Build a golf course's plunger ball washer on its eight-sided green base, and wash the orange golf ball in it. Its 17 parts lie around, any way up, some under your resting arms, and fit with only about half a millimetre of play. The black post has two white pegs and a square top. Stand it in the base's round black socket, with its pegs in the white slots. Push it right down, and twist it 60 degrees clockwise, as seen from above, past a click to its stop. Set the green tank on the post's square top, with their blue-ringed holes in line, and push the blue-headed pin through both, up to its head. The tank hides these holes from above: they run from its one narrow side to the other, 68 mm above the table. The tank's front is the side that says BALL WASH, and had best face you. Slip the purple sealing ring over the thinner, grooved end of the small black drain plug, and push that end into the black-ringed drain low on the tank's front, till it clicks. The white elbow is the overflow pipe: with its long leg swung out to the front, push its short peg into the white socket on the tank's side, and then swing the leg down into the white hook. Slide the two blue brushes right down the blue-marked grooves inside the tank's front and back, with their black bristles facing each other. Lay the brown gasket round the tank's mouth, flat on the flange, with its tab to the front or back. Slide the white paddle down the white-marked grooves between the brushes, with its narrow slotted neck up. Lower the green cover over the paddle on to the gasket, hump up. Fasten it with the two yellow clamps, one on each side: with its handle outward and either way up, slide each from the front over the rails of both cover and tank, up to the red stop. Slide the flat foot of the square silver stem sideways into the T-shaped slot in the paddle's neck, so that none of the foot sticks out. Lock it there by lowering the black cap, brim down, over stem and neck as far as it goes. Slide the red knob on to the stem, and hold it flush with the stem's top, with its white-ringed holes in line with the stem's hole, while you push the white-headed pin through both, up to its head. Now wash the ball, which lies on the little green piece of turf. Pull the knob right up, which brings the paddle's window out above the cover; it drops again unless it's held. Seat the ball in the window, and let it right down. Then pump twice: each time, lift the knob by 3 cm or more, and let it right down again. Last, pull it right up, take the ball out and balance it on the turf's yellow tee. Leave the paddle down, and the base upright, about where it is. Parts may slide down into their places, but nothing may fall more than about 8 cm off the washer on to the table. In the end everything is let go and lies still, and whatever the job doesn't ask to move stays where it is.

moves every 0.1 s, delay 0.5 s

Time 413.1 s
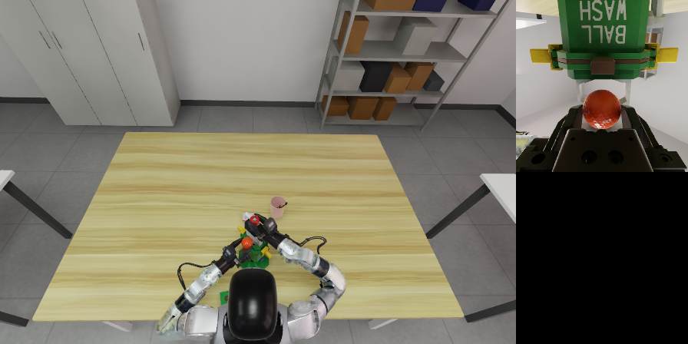C550 R498695362429501571429499429033e568713313 L496724352569498573427500569042e434734286

L506503507
L504502505e500498508
L505502505e500498508
L506501505
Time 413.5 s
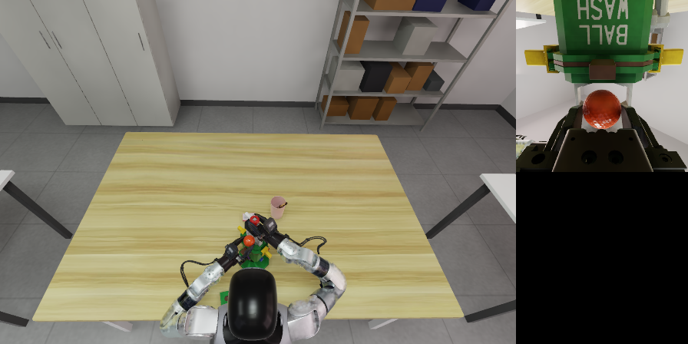C550 R498695362429501571429499429033e568713313 L498724354569498573427500569042e435735289

L506500503
L505501504
L506501505
L505501504
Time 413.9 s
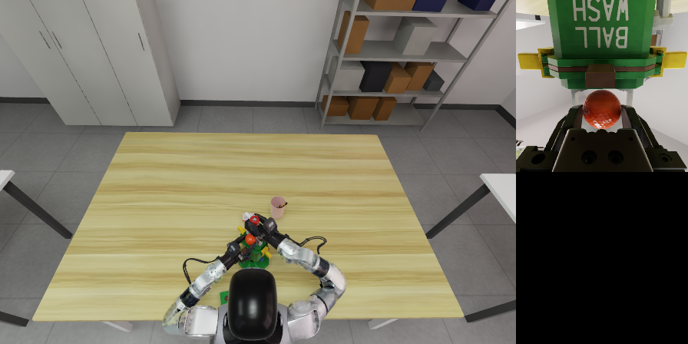C550 R498695362429501571429499429033e568713313 L499725356568499573427499568042e437736291

L505501504
L506501505
L505501504
L503502502
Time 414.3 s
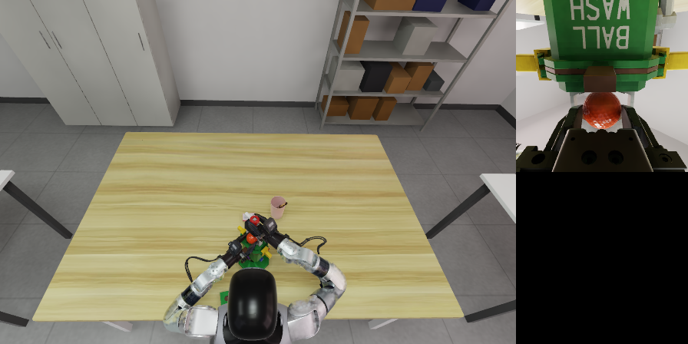C550 R498695362429501571429499429033e568713313 L500724357568499573427499568042e437735293

L501502501
L501502501
L501501501
hold
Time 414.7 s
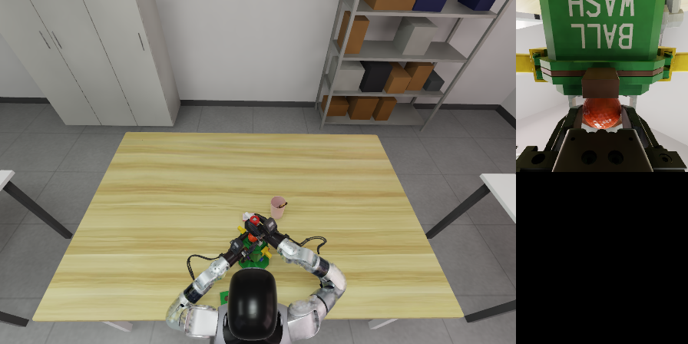C550 R498695362429501571429499429033e568713313 L502724358569499573427500569042e438736295

hold
hold
L501499500499500500514
L501500500499500500506
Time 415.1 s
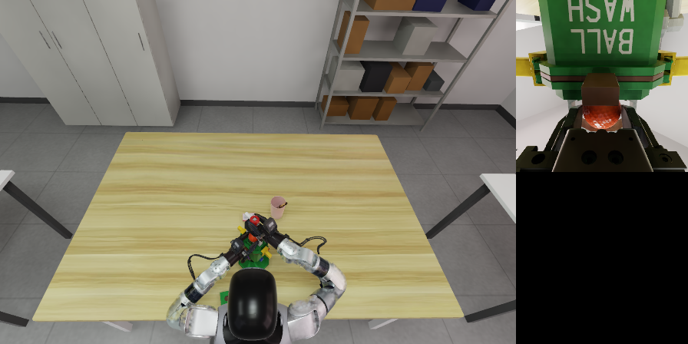C550 R498695362429501571429499429033e568713313 L502725359568499573427500568042e439736295

L501500500499500500505
hold
hold
hold
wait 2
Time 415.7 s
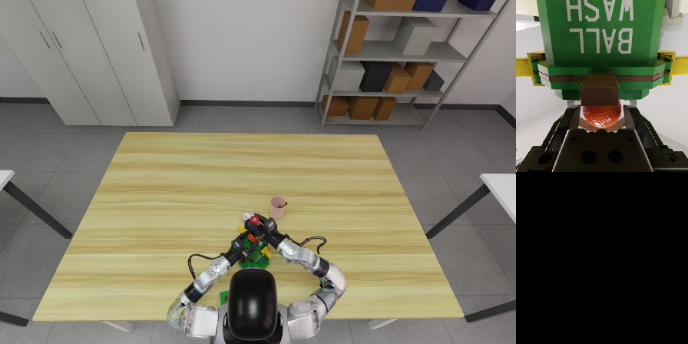C550 R498695362429501571429499429033e568713313 L502725359568500573427500568048e439736295

hold
hold
L498500498
L496500496
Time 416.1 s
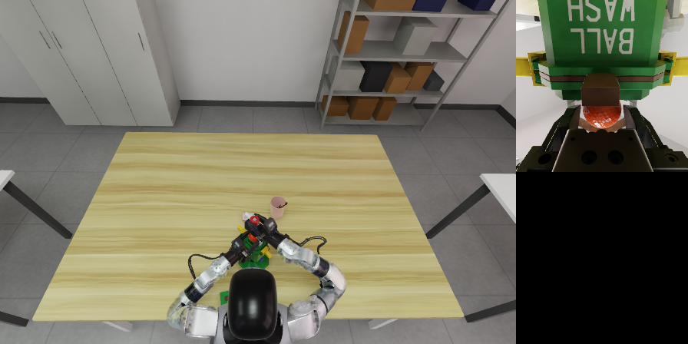C550 R498695362429501571429499429033e568713313 L502725359568500573427500568048e439736295

L495500495
L494500495
L490499492
L488500489
L488499488
L492498492
L493498494
L493499494
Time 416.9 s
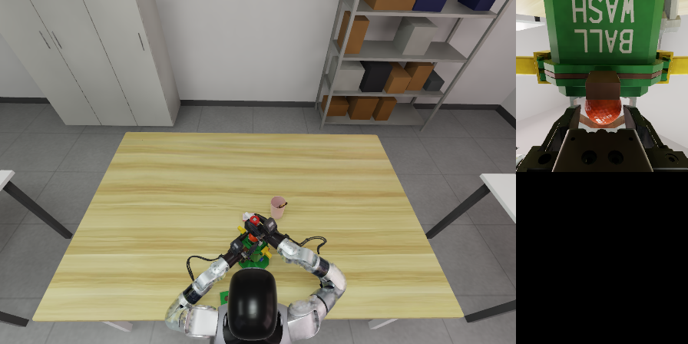C550 R498695362429501571429499429033e568713313 L501725357568500573427500568048e437736293

L493500494
L493500494
L493500494
L493500493
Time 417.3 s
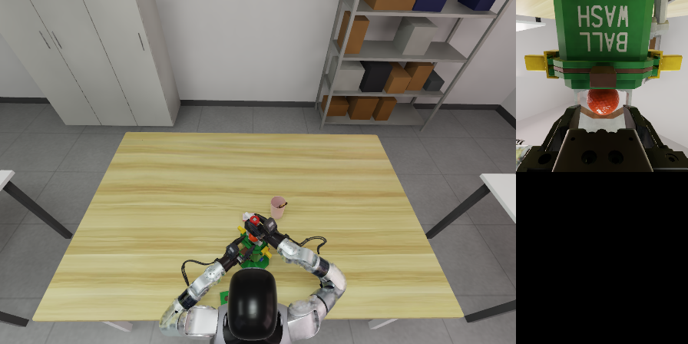C550 R498695362429501571429499429033e568713313 L498725354568500573427500568048e435734289

L495500495
L497500498
Le495495500
L498501500e496495500
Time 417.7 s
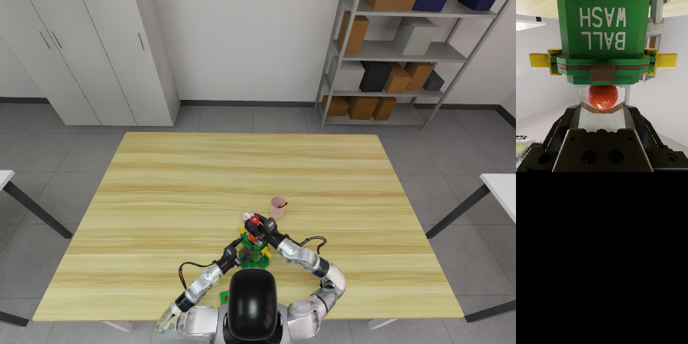C550 R498695362429501571429499429033e568713313 L496725352568500573427500568048e433733286

L499502499
L499502500
L499502500
hold
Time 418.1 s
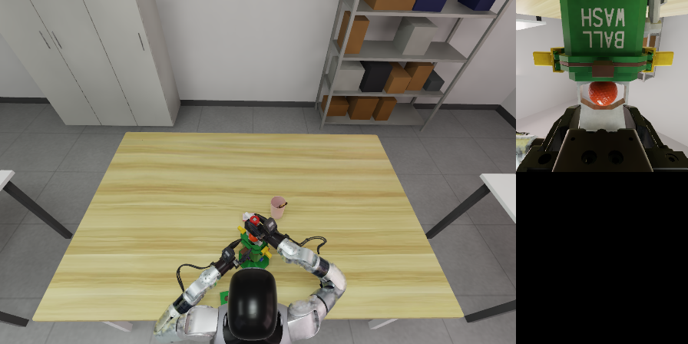C550 R498695362429501571429499429033e568713313 L494725350568499573427500568048e432733284

hold
hold
hold
hold
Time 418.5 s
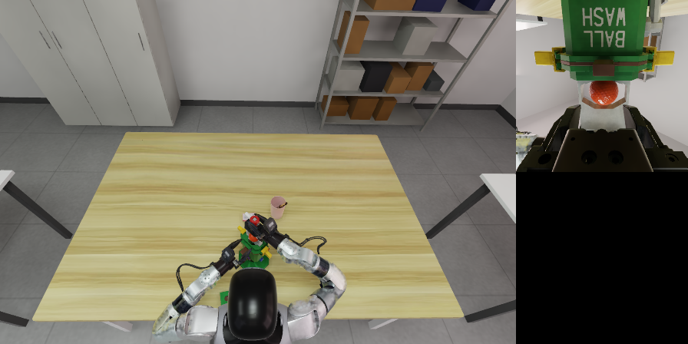C550 R498695362429501571429499429033e568713313 L494725350569499573427500569048e431732284

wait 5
R500507500
R500514500
R500520500
R498521499
R498523498
R497526498
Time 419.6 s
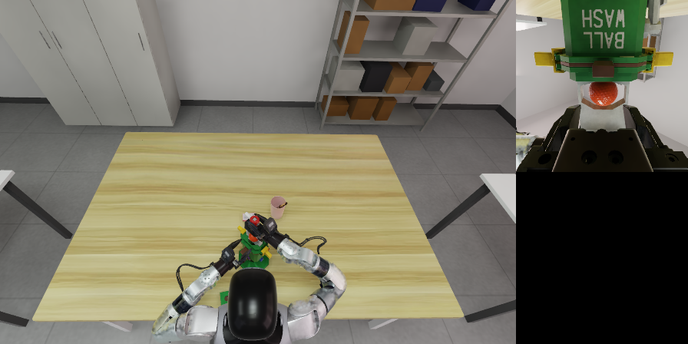C550 R498695362429501571429498429033e568713313 L494725350568500573427500568048e431732284

R497529498
R497529498
R498529499
R497530498
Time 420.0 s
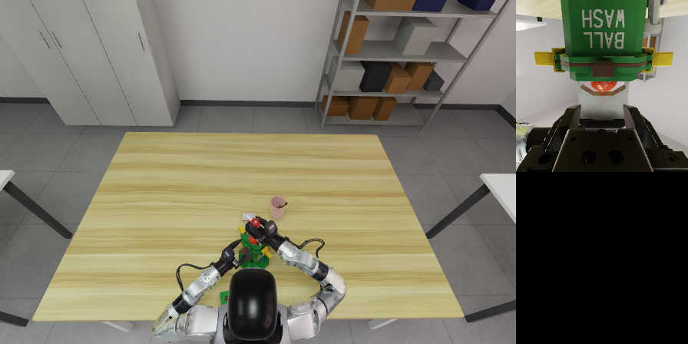C550 R499701363430501572428497430033e568717310 L494725350568500573427500568048e431732284

R497524498
R497517498
R497509497
R497506497
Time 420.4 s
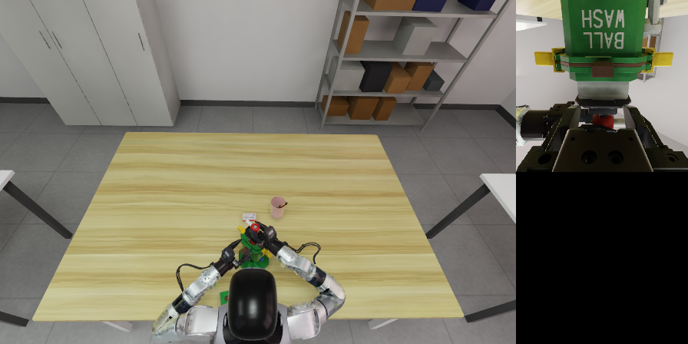C550 R499711363430501571429497430033e568723306 L494725350568500573427500568048e431732284

R497504497
R497504497
R498492497
R497480497
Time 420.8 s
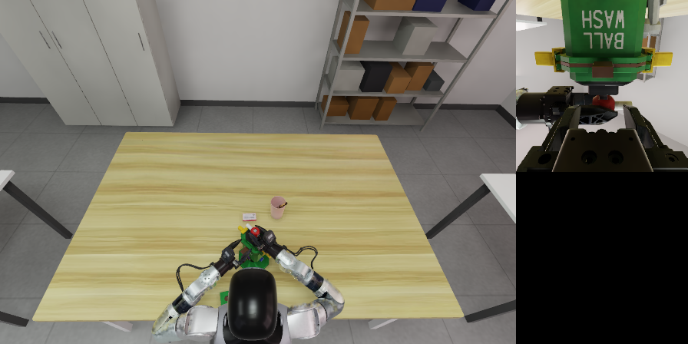C550 R499718363430500572428498430033e567726303 L494725350568500573427500568048e431732284

R498469497
R499464497
R500478497
R499489497
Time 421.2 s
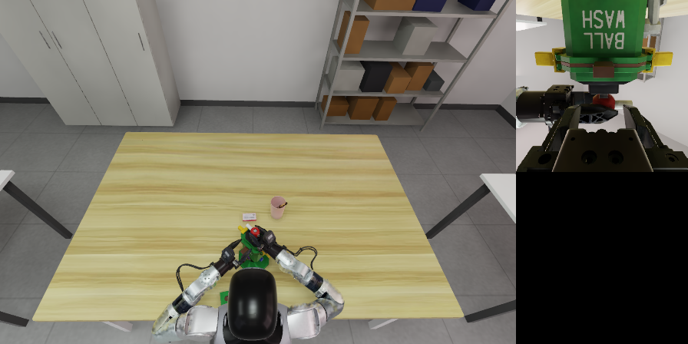C550 R499718363430500572428499430033e567726304 L494725350568500573427500568048e431732284

R499508498
R499518499
R499525499
R498528499
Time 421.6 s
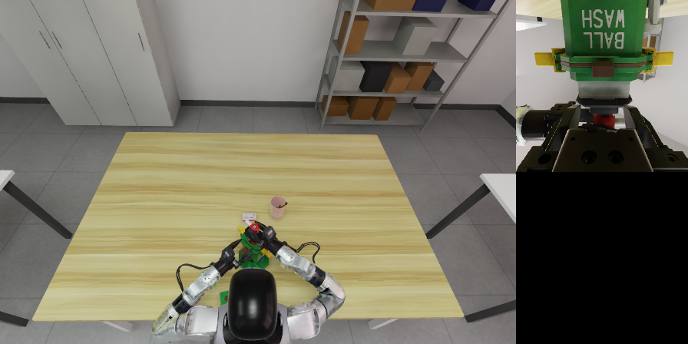C550 R499709363430501571429499430033e568722307 L494725350568500573427500568048e431732284

R498522499
R498516499
R498508498
R498504498
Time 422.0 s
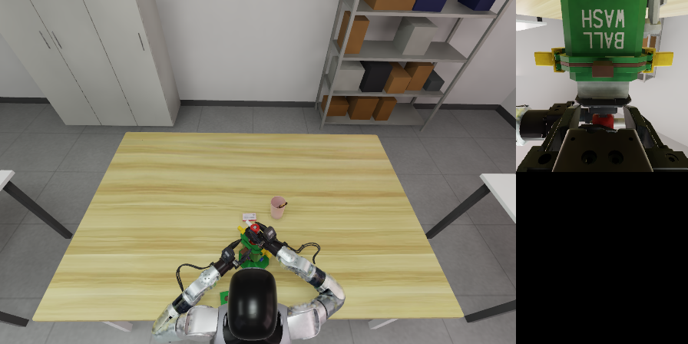C550 R499711362430501571429497430033e568723306 L494725350568500573427500568048e431732284

R498504498
R498504498
R498492498
R498480498
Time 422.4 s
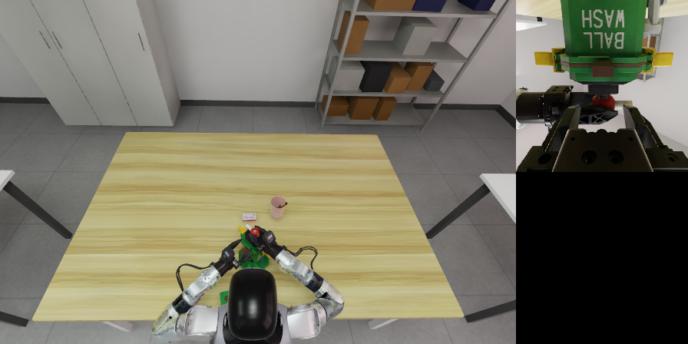C550 R499718363430501571429498430033e567727303 L494725350568500573427500568048e431732284

R499469498
R500462498
R500476498
R500488498
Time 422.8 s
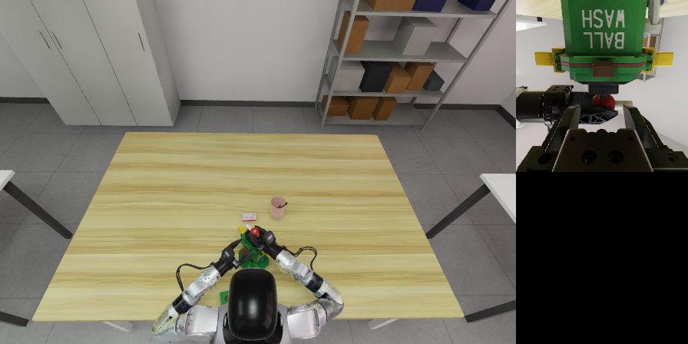C550 R499718363430500571429499430033e567726304 L494725350568500573427500568048e431732284

R500507499
R500517499
R499524499
R499526499
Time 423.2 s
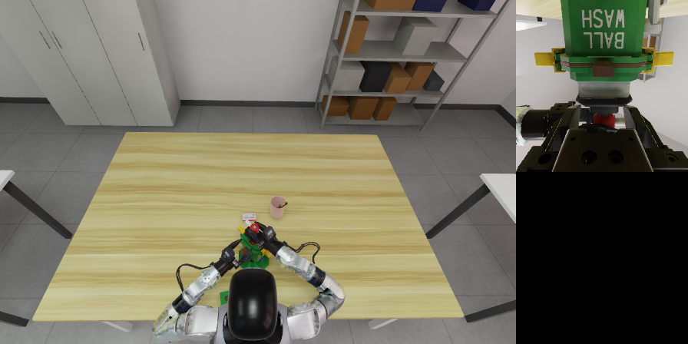C550 R498709363430501571429499430033e568722307 L494725350568500573427500568048e431732284

R499519500
R499514499
R498506499
R498504499
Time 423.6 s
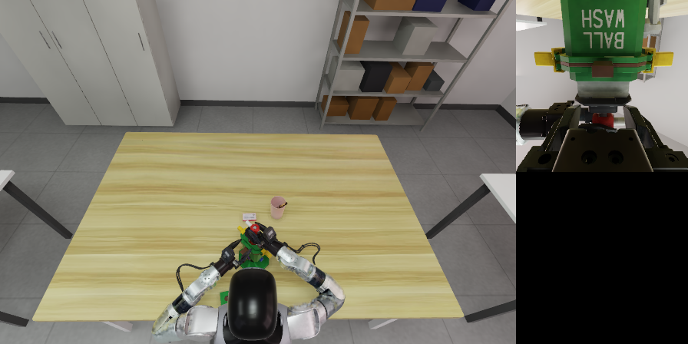C550 R499712362430502571429497430033e568723306 L494725350568500573427500568048e431732284

R498503499
R499503499
R499489498
R499474498
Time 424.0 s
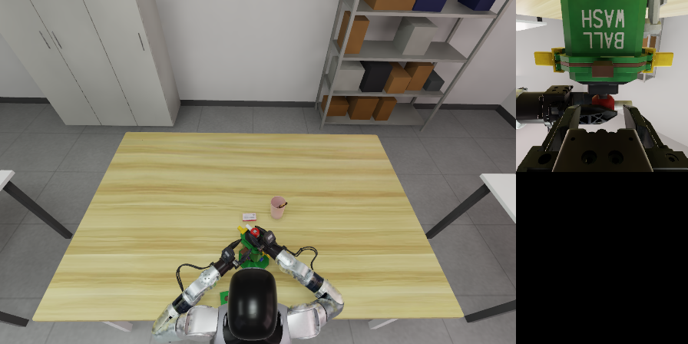C550 R499718363430500571429498430033e567727303 L494725350568500573427500568048e431732284

R499461498e499485517
R499453498e498483519
R500455498
R501456498
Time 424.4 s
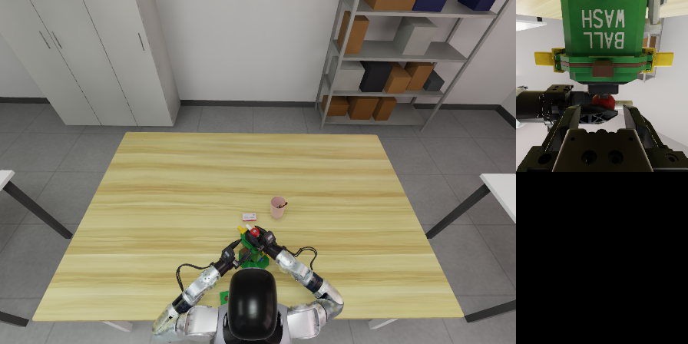C550 R499718363430500571429499430033e567727304 L494725350568500573427500568048e431732284

R501469499
R501481500
R502492501
R502494501
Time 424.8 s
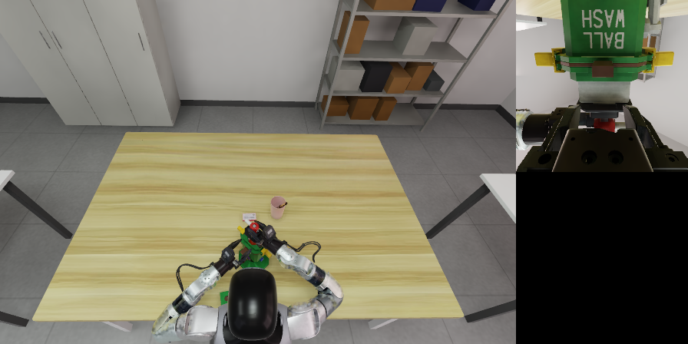C550 R498706363430501571429499430033e567722309 L494725350568500573427500568048e431732284

R502496501
R502496501
R502496501
R502496501
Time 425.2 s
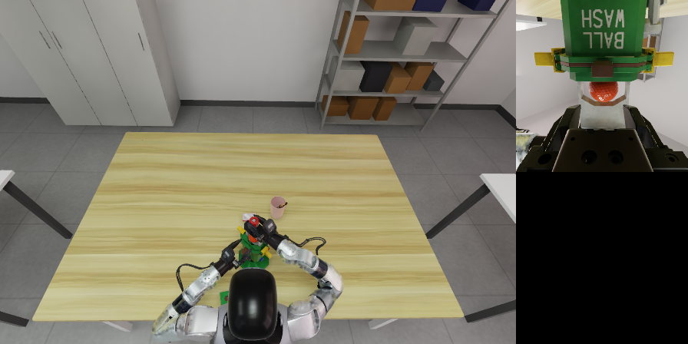C550 R498697362429501570430499429033e567716313 L494725350568500573427500568048e431732284

R501497501
R501498501
hold
hold
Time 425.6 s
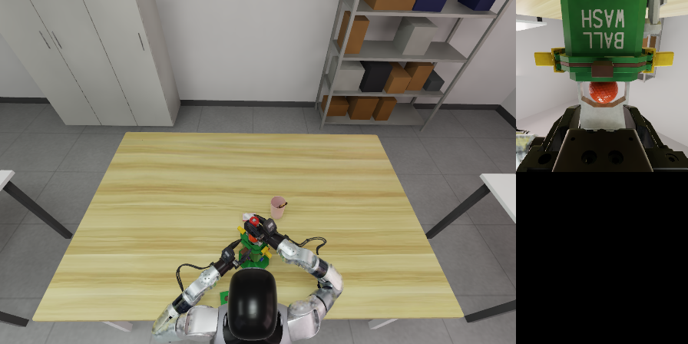C550 R498696362429502570430499429033e567715314 L494725350568500573427500568048e431732284

hold
hold
hold
hold
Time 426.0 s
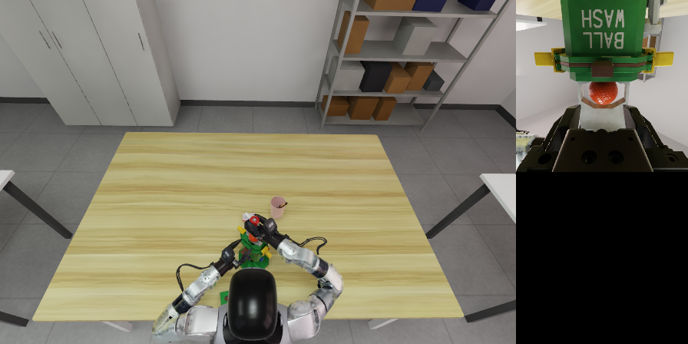C550 R498696362429501571429499429033e567715314 L494725350568500573427500568048e432732285

hold
L504501505
L509501510
L512502514
L512503513
L508504509
L507503507
L506501507
L505500506
L505500505
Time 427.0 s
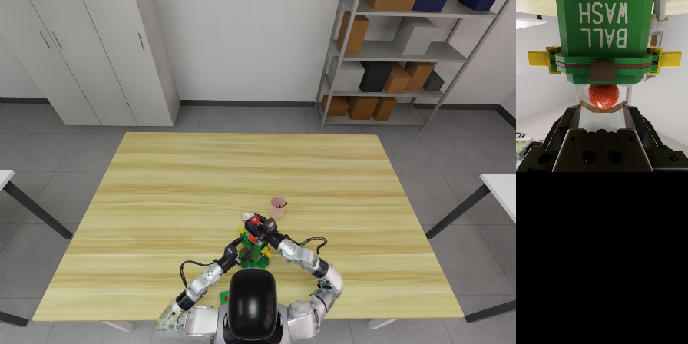C550 R498695362429501571429499429033e567715314 L497725353569499573427501569048e433733288

L505499506
L505499505
L505500506
L506499506
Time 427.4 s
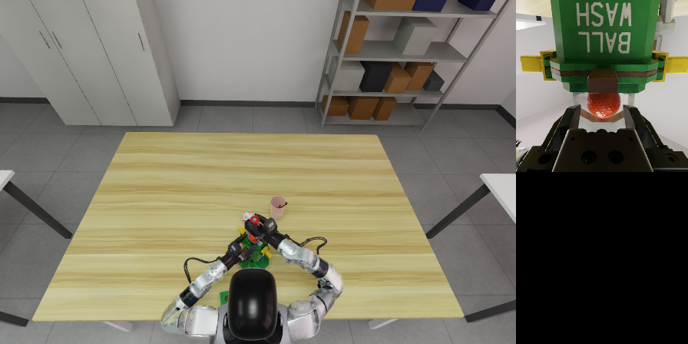C550 R498695362429501571429499429033e567715314 L500725356569500573427501569048e436734292

L506498506
L503499504500500500460
L502499502500501500460
L501499501501501500460
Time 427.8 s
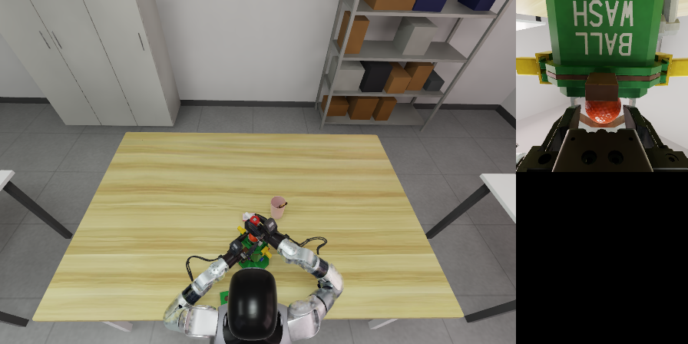C550 R498695362429501571429499429033e567715314 L501726357569500573427501569048e437735294

L501499501501500500460
L501498501501500500460
hold
hold
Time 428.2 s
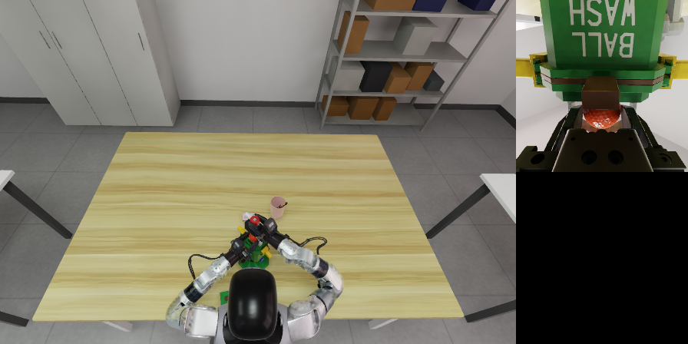C550 R498695362429501571429499429033e567715314 L502726359568500573427501568042e438735295

hold
hold
L500497500
L500496500
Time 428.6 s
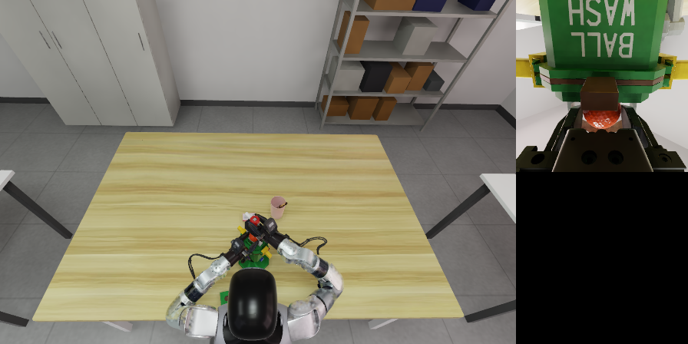C550 R498695362429501571429499429033e567715314 L502726359569500573427501569042e438735296

L497496496
L493497492
L490497490
L490497489
L490497489
L490497489
L491495490
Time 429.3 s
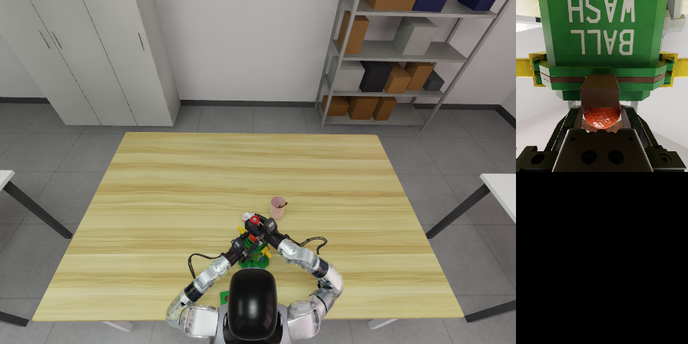C550 R498695362429501571429499429033e567715314 L502725358569500573427500569042e438735295

L494495493
L496496494
L495497494
L494498493
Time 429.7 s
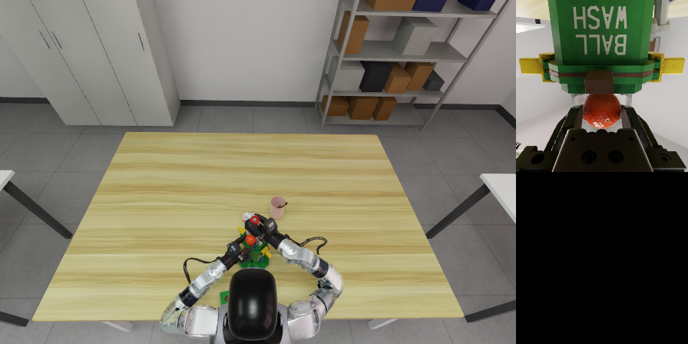C550 R498695362429501571429499429033e567715314 L498726355568501573427500568042e435734291

L494497493
L495497493
L496497495
L498497497e495495499
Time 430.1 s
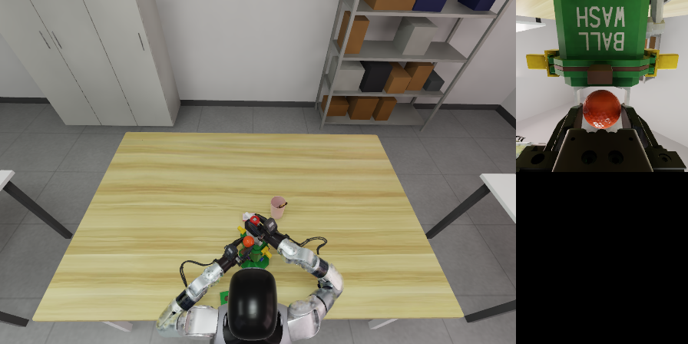C550 R498695362429501571429499429033e567715314 L496725353568500573427500568042e433733288

L499498499
hold
hold
hold
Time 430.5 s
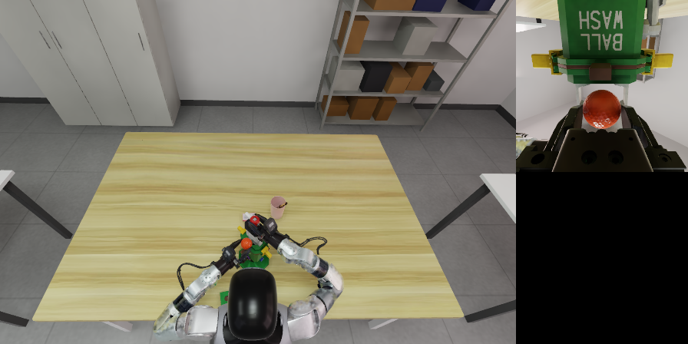C550 R498695362429501571429499429033e567715314 L495725351568500573427500568042e432732285

hold
hold
hold
hold
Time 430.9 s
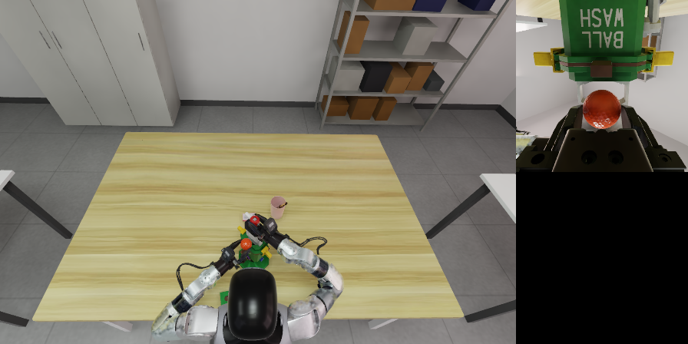C550 R498695362429501571429499429033e567715314 L494725350569500573427499569042e431731285

R500503500 L499501496500503502490
R500506500 L498500493501506504490
R500511500 L497500484502513509490
R499515500 L497499477503519513490
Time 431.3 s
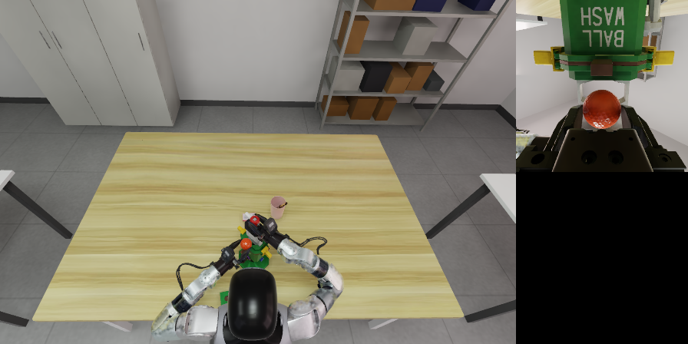C550 R498695362429501571429499429033e567715314 L494724350569499573427500569042e430730285

R499521500 L498503467503526518490
R499525500 L499506460502530520490
R499527500 L497519458499531522490
R498527499 L494530459496530524490
R498527499 L495547472495523523490
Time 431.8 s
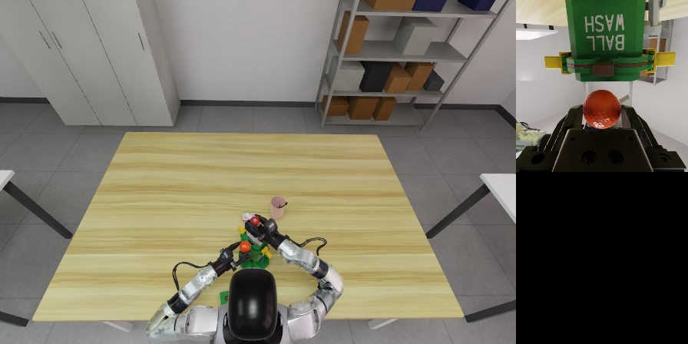C550 R499698362430501571429498430033e567717312 L493726347575505566435494576042e427726284

R499528499 L498561482495516522490
R498524499 L500566482493517523490
R498521499 L498567476491522526490
R498515499 L489551476490523525490
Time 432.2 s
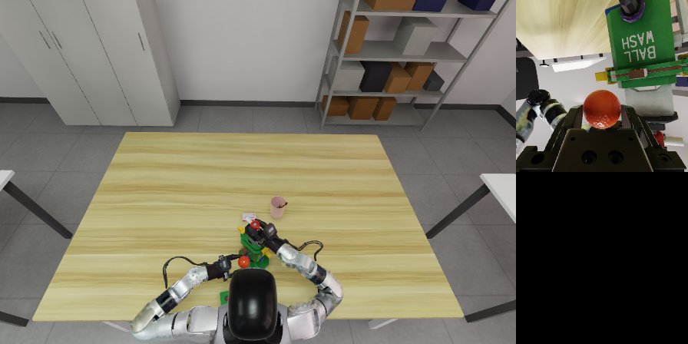C550 R499706363430501571429497430033e567722308 L492731333590527535469483593042e422715283

R499512498 L481536477489520522490
R498507498 L480520483492513516490
R498505498 L485511490494508510490
R498503498 L491505496497504505490
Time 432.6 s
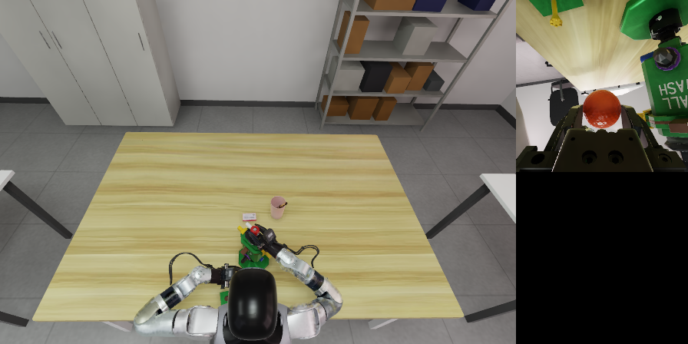C550 R499715363430501571429498430033e566727304 L493748325586550511497484599042e423716287

R499503498 L495503500499501503490
R499503498 L498501501
R499503498 L498501502
R499503498 L498500502
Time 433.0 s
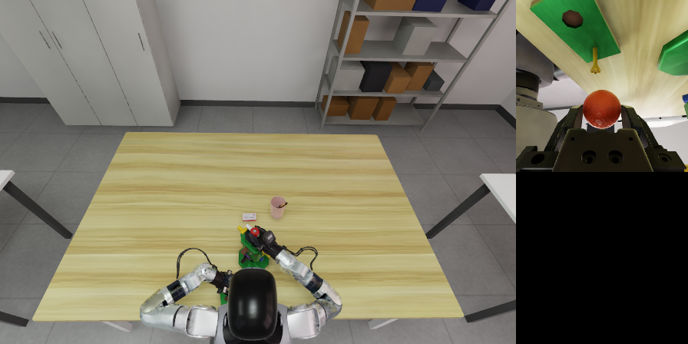C550 R499718363430501571429499430033e566728303 L488759318572568487522496598042e424717293

R499503498 L498500502
R499502499 L499500502
hold
hold
